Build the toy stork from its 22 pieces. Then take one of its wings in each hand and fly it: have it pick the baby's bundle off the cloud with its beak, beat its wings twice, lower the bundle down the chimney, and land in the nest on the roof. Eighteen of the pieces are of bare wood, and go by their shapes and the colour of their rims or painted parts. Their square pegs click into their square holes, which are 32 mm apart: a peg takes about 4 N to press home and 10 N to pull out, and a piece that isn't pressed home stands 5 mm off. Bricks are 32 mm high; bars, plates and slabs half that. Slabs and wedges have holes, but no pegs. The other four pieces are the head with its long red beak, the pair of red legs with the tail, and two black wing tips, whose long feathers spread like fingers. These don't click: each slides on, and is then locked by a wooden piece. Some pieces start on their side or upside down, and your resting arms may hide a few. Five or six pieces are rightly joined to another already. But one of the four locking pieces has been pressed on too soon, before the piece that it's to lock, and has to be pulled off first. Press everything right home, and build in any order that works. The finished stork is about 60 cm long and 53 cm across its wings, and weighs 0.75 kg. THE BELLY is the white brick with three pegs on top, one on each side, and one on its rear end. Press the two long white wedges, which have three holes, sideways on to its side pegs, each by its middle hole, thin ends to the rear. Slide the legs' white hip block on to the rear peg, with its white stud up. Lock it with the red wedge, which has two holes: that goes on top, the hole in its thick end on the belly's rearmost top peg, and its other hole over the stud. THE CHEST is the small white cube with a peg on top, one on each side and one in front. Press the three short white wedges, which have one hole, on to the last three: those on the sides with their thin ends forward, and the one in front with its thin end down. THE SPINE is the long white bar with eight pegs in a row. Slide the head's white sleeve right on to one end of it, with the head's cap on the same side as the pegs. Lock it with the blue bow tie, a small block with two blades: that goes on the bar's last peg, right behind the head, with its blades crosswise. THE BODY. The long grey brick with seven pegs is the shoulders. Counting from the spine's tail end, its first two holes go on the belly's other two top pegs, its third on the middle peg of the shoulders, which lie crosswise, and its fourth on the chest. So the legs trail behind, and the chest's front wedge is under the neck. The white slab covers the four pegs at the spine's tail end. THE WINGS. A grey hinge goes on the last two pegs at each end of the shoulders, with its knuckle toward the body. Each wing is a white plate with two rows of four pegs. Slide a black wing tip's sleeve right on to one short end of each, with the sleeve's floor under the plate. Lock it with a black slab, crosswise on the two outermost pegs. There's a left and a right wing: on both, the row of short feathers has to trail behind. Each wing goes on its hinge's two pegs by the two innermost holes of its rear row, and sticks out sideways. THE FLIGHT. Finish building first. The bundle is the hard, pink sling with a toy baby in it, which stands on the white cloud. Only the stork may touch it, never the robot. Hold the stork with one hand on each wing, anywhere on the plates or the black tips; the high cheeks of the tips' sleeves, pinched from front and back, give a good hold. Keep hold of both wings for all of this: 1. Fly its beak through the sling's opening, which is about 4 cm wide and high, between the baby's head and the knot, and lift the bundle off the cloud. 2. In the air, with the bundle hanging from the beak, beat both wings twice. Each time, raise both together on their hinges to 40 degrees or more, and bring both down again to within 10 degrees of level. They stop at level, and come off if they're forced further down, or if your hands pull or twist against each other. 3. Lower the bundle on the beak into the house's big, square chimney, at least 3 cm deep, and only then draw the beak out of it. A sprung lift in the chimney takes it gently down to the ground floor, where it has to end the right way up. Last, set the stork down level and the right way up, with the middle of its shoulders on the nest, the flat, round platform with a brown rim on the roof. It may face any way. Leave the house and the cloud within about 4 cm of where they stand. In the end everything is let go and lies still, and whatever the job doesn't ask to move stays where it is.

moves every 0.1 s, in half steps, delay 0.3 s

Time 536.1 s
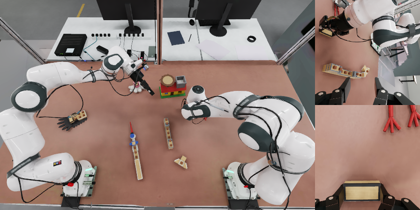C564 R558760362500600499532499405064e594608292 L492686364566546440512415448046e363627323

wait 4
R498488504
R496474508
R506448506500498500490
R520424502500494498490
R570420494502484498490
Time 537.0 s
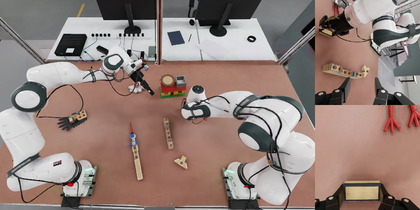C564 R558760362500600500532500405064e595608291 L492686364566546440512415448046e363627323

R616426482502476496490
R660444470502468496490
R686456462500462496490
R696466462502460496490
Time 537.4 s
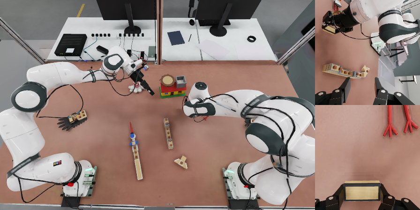C564 R561751363498600500536500407064e600604288 L492686364566546440512415448046e363627323

R698468466504458496490
R692472478506458498490
R688472488506456498490
R686474502506456498490
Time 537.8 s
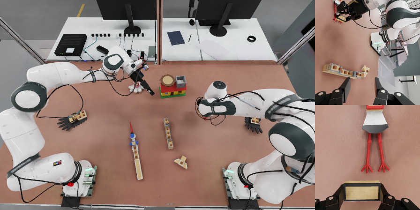C564 R587746358499600498552499414064e613596282 L492686364566546440512415448046e363627323

R688476514506456498490
R690480514506458496490
R692482512506458496490
R692484498504460496490
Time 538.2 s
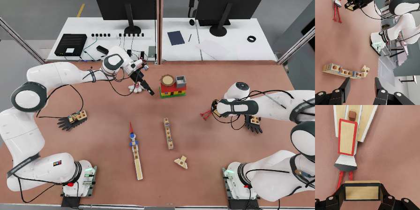C564 R615743355498600498569499427064e625592277 L492686364566546440512415448046e363627323

R690486488504460496490
R688486472504460494490
R686488462502460494490
R680490448502460494490
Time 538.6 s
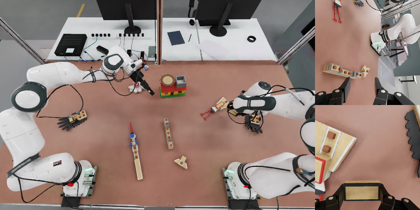C564 R644741355498600499582501443064e633591276 L492686364566546440511415448046e363627323

R676492440502460496490
R650506444502464494490
R626518454502470494490
R580538482502480494490
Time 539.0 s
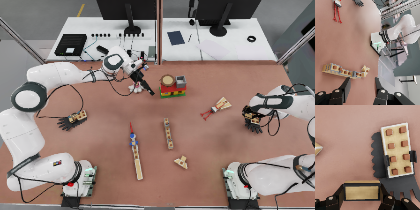C564 R671741348498600499592502460064e638591275 L492686364566546440511415448046e363627323

R552556504500490492490
R536560514498494490490
R530558518496496488490
R532542520496498490490
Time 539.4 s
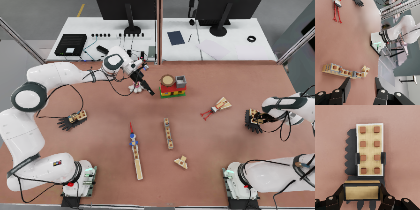C564 R686743340496600502596505474064e641591275 L492686364566546440511415448046e363627323

R534524520498500490490
R534508522500500492490
R532502520500500494490
R528498520502500494490
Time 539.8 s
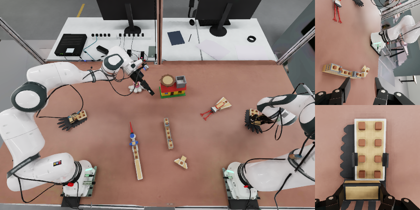C564 R686750340497600500597503476064e639594284 L492686364566546440511415448046e363627323

R526500518
R522502516
R516504510
R510506506
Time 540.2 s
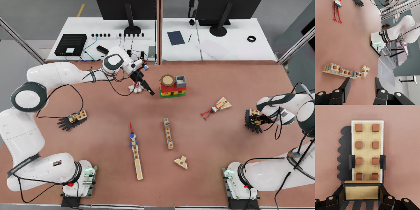C564 R688750341498600500597502476064e639595286 L492686364566546440511415448046e363627323

R504506502
hold
hold
R498496500
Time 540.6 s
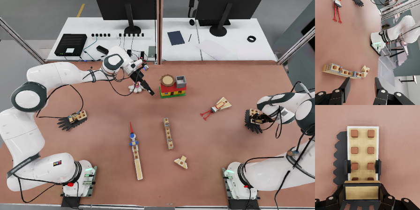C564 R690751342500600501597500476064e639596287 L492686364566546440511415448046e363627323

R498496500
R498496500
R498496500
R498496500
R498496500
R498496500
R498500506498502500490
R500502512
R500504512
R498506510
R496510504
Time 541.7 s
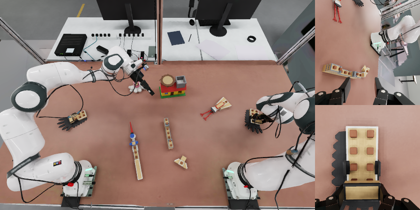C564 R690751342501600500597499476064e639596288 L492686364566546440511415448046e363627323

R496512500
R498514498
R498514498
R500514498
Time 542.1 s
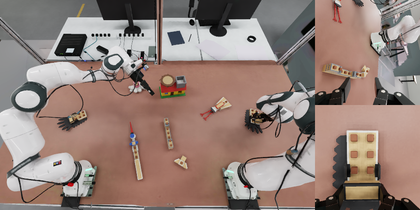C564 R691751344501600501597499476064e639596289 L492686364566546440511415448046e363627323

R500514498
R502514498
R502512498
R502510500
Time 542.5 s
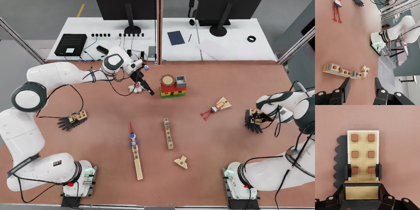C564 R690751344501600501597500475064e638596289 L492686364566546440511415448046e363627323

R500504500
hold
hold
R496496500
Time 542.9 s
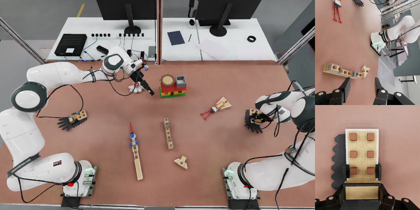C564 R691753344501600499597499475064e638597291 L492686364566546440511415448046e363627323

R498498500
R498498498
hold
hold
R496498500
R496500500
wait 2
R498502498
hold
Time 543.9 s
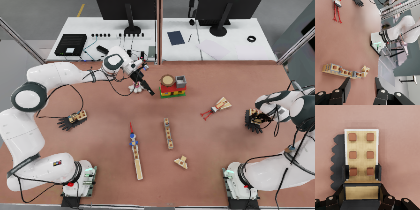C564 R691753344501600499597499475064e638598292 L492686364566546440511415448046e363627323

R498502498
R500504498
R500508498
R500512498
R500512498
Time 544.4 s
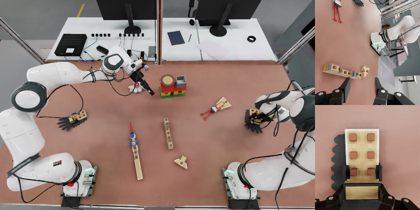C564 R690753344500600499597499475064e638598292 L492686364566546440511415448046e363627323

R500512498
R500512498
R500512498
R500512498
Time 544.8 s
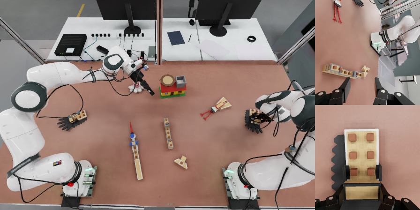C564 R690753344500600500596500473064e639598292 L492686364566546440511415448046e363627323

R500512498
R500512498
R500512498
R500512498
R500512498
R500512498
R500512498
R500512498
R500490496
R500468494500494498490
R500466494
R498468494
R494482492
R494498490
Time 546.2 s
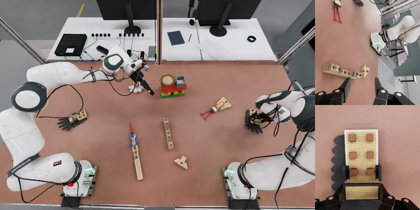C564 R691753344500600500596500473064e639598291 L492686364566546440511415448046e363627323

R496502490
R498506492
R500508494
R500508496
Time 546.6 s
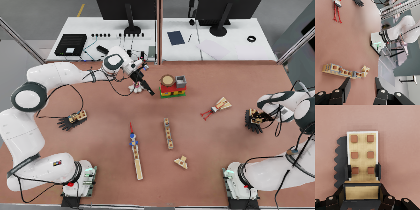C564 R690750345500600501597501474064e639596288 L492686364566546440511415448046e363627323

R502508498
R504506498
R506506498
R506506498
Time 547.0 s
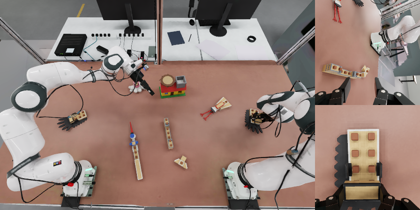C564 R690751344499600501597501474064e639596288 L492686364566546440511415448046e363627323

R506506498
R506506498
R506506498
R506504498
R504502500
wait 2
